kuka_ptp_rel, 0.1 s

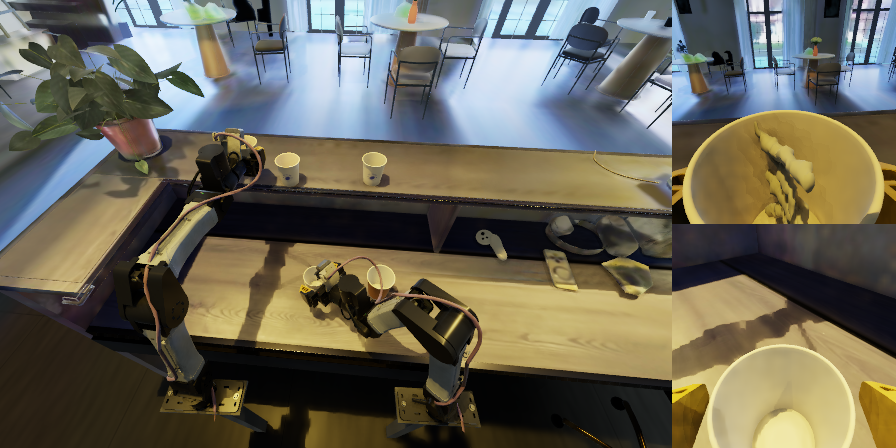R joints 47 106 36 54 0 -1, 316 33 98, 65 71 -26, 74 -67 2, 94. L joints -6 104 97 5 0 0, 569 246 395, 99 -11 -2, -11 -99 1, 67. Camera -125 -44 857, 66 2 -75, 4 -100 1

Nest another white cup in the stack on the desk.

R: PTP_REL {A1 -2.01, A2 -4.15, A3 1.85, A4 -5.82, A5 -0.23, A6 0.20}
R: GRIP(94.3)
L: GRIP(62.8)
